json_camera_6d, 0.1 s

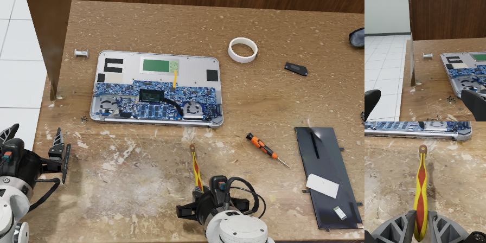R 41 156 870, -23 -24 94, 97 -5 22, 14. L -305 23 828, 3 -64 76, 99 12 6, 82. Camera 850, 10 -55 -83
{"right": {"position": [0.041, 0.156, 0.870], "rotation": [0.005, -0.968, -0.249, 0.974, -0.052, 0.221], "gripper": 0.014}, "left": {"position": [-0.305, 0.023, 0.828], "rotation": [0.131, -0.755, -0.643, 0.991, 0.121, 0.059], "gripper": 0.082}}

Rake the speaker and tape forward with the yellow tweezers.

{"right": {"position": [0.054, 0.119, 0.882], "rotation": [0.020, -0.969, -0.246, 0.978, -0.033, 0.206], "gripper": 0.000}, "left": {"position": [-0.305, 0.023, 0.828], "rotation": [0.131, -0.755, -0.643, 0.991, 0.121, 0.059], "gripper": 0.082}}
